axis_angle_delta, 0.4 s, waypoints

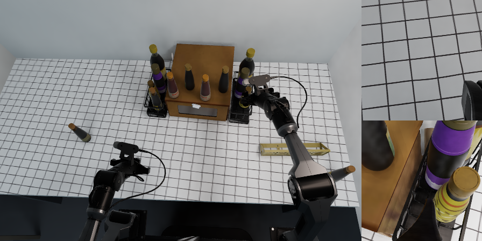R 520 -158 205, 67 18 -72, 25 -97 -1, 70. L 214 273 179, 52 -8 -85, -15 -99 0, 0. Camera -6 2 1029, 42 13 -90, 11 -99 -10

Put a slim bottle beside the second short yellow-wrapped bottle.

right position: -11.6 -10.1 1.7; rotation: 0.01 0.08 -1.00 28.7; gripper: 7.0
left position: 0.0 0.0 0.0; rotation: -0.97 -0.23 0.10 0.1
